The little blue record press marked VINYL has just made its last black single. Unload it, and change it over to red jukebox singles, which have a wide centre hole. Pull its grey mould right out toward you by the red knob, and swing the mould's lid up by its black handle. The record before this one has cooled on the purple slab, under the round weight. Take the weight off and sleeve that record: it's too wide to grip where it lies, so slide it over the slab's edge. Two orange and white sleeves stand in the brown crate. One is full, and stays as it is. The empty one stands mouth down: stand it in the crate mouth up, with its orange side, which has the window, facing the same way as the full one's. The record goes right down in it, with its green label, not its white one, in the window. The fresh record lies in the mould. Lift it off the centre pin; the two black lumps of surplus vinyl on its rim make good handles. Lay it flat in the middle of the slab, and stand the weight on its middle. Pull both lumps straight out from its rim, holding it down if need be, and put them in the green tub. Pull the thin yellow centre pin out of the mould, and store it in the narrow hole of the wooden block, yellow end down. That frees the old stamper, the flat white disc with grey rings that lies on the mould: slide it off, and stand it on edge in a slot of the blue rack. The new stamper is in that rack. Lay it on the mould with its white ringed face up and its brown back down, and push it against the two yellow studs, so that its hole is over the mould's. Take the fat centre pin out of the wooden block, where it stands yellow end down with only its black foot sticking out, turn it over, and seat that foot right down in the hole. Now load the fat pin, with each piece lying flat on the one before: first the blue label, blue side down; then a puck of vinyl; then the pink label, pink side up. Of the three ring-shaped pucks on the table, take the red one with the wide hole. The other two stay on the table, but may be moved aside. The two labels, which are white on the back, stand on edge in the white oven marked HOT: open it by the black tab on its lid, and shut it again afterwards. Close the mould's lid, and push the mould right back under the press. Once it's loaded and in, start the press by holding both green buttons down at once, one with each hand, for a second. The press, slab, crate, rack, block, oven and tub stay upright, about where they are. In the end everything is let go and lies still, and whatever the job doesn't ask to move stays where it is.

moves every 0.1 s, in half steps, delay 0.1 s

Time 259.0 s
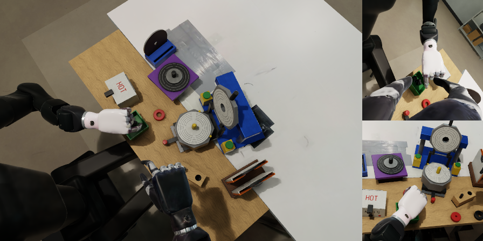C574 R472657263426548546513443581028e486680178 L457708306564569534576452456013e356709332

L434520493515504490500
L433528502517502491500
L428520508524502484500
L423528519527502486500
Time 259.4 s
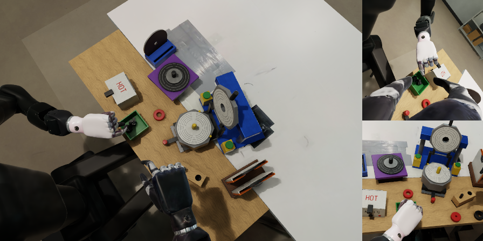C574 R472657263426548546513443581028e486680178 L445708305574553541567449445011e340707330

L427536529529500490500
L441534544532498489493e418478470
L450532552531498488493e431486463
L459532569531494488500
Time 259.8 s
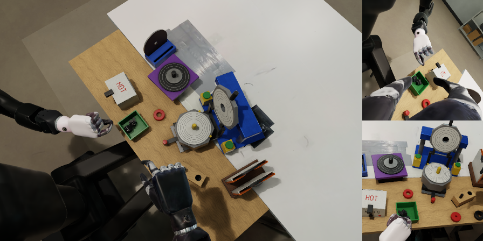C574 R472657263426548546513443581028e486680178 L434712311580534549560456434000e326703327

L467532574533494487500
L481522551520496493500e482502480
L487518546516496496500e486510473
L485514545519496492500
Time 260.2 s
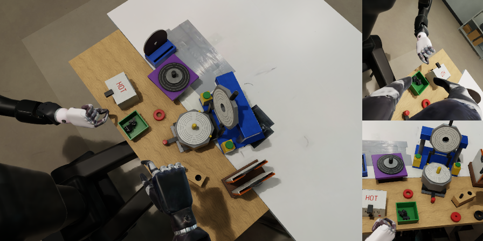C574 R472657263426548546513443581028e486680178 L430716321581519555558463427000e321702324

L486518547519496492500
L491512539516498493500
L490508532515498495500e499518471
L492502528512498496500e498522464
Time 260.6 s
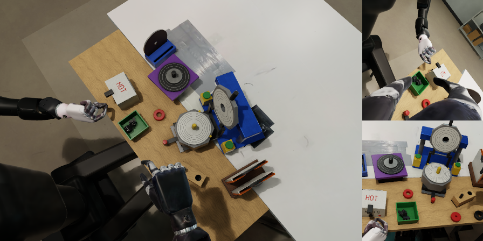C574 R472657263426548546513443581028e486680178 L427718328582508557556470423000e320704321

L491504523507496497500
L490506520507498497500
L491504518507498497500
L494504517507498497500e505520468
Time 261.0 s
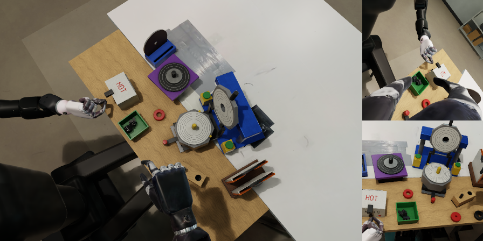C574 R472657263426548546513443581028e486680178 L426719332582504558556472422000e320706317

L494502517508498495500e508524463
L493504515504496498500
L497504510
L498500503e503506488
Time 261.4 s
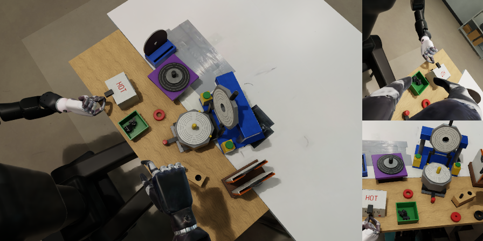C574 R472657263426548546513443581028e486680178 L425719334581500558556474421000e321709313

Le503506488
hold
hold
hold
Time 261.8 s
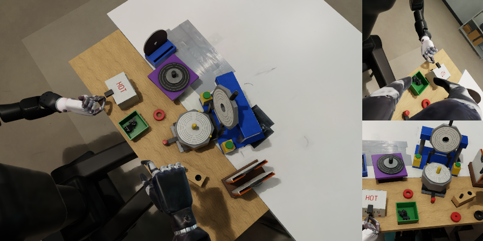C574 R472657263426548546513443581028e486680178 L425719334581500558556474421000e322710312

L510500506
L519500511
L527500514
L527498514e536528479
L518492509e527528467
L508484507
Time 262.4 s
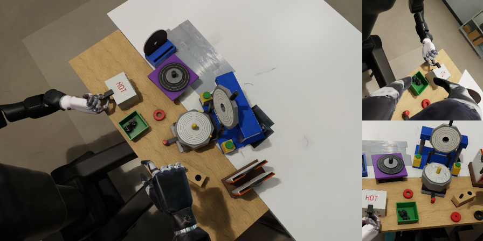C574 R472657263426548546513443581028e486680178 L429720337581501558556475421000e325712312

L502464504
L503444502
L509434505e498496508
L513432510e505496515
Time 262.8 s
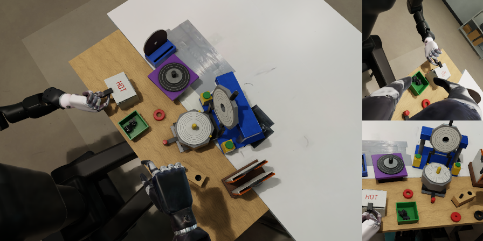C574 R472657263426548546513443581028e486680178 L431712336582501558556475421000e326712311

L521434515
L529434517
L537440524
L540444526
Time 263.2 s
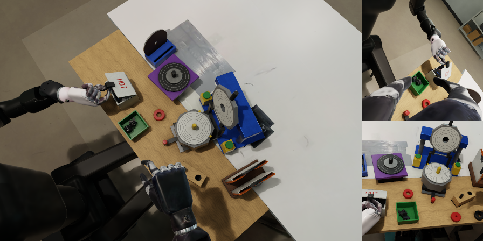C574 R472657263426548546513443581028e486680178 L435702340581501558557474422000e329712316

L546452528
L550458530
L555468533
L558476535
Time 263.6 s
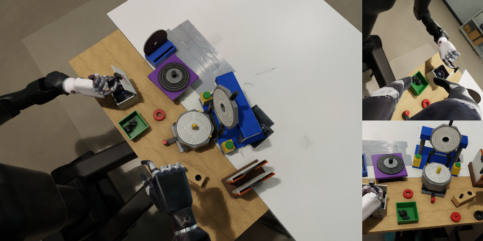C574 R472657263426548546513443581028e486680178 L443695344581500558556475421000e336711322

L548486529
L538490523
L527496514
L521498512
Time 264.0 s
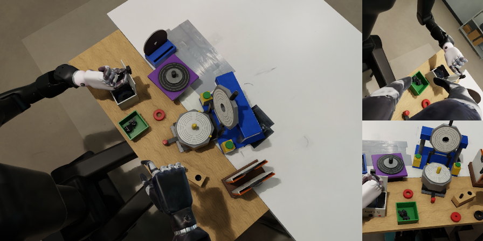C574 R472657263426548546513443581028e486680178 L451693349581499559557475422000e344711327

L513498505
L506498501
L486494489
L467490478
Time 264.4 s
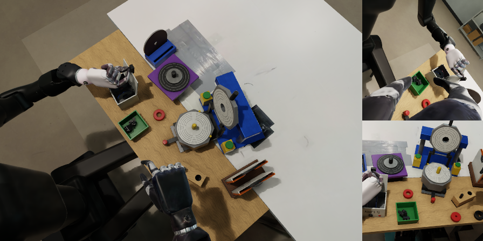C574 R472657263426548546513443581028e486680178 L452693350581499559556475421000e345710328

L471494483
L481460493e476480521
L489420498
L493430496
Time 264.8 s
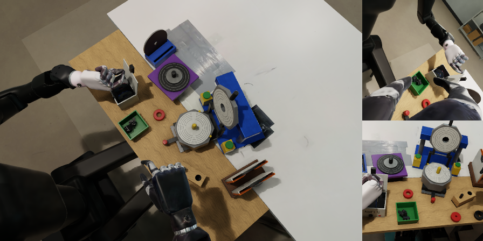C574 R472657263426548546513443581028e486680178 L448689347581502559557473422000e341709328

L497466498
L500496500
hold
hold
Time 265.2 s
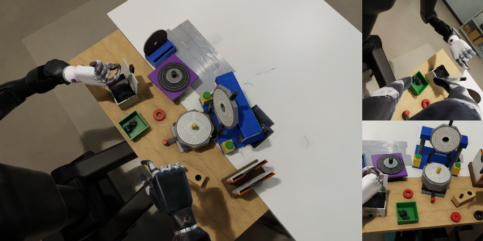C574 R472657263426548546513443581028e486680179 L448682347581499558556474421000e341706333

R491518523499496490500 L494480510
R479534546496492479500 L486458520
R470538559496490476500 L483444525
R467534562496488476500 L483442525e478448548
R466534561497488475500 L483442525e475440550
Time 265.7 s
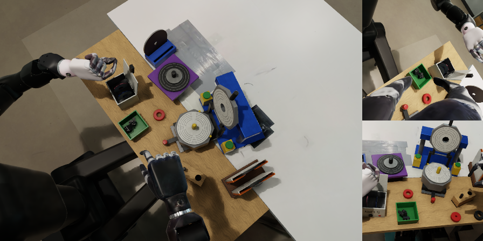C574 R469665272433561541501445584028e487680186 L445674351581501558556473422000e339701337

R466532561497488475500 L483444525
R466532561497488477496 L483442525
R466534561496486476500 L483442525
R466536561496488476500e506484560 L483444525e475434538
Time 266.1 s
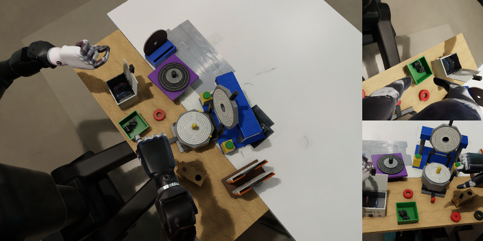C574 R464673283442574535486450585028e488680197 L442664356581501558556473422000e335692344

R466534561496488476500e505480559 L489464514e477444531
R469532560497488475500 L496484507
R469530563497488475500
R464532565496488476500
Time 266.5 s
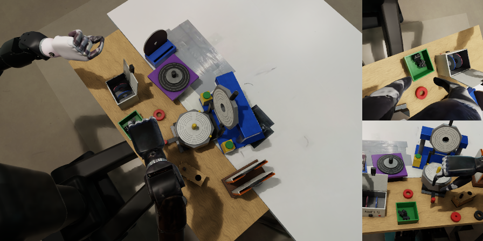C574 R460681294455585528473457586028e488677208 L440660358581500558557475421000e332685348

R462534563496488476500
R463532562497488477500e494472564 Le494488506
R463534562496488476500e495466562 Le494486506
R469534563495490474500
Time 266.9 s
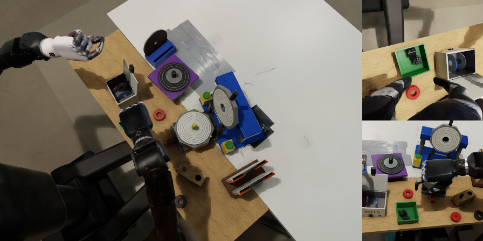C574 R454690305468592521460467585028e486675220 L441660357581500558556474421000e332684348

R468530565497490475500
R459532564496488476500e480466572
R459534564496488476500e479458574
R466532564495488474500
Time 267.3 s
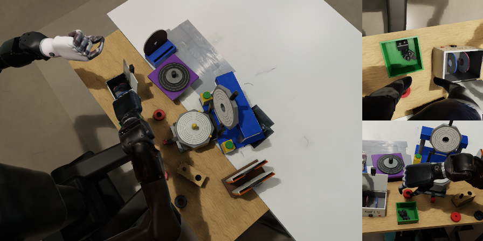C574 R450699317483597516450478584028e482670233 L440660357581500558556474421000e332684349

R468530565497490475500
R461532565497488475500
R458532559496488476500e459458573
R465520539497490486500e474456552
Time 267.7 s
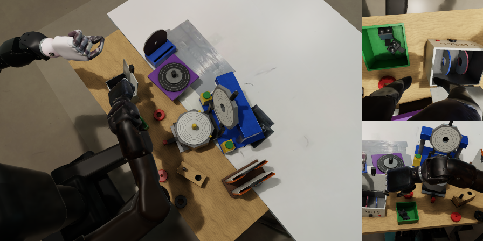C574 R445706328499599512443490582028e476664244 L440659357581500558556474421000e332683349

R477510535499494486500
R486508536499496486500
R482514531498494487500
R477512526498494492500e475468534
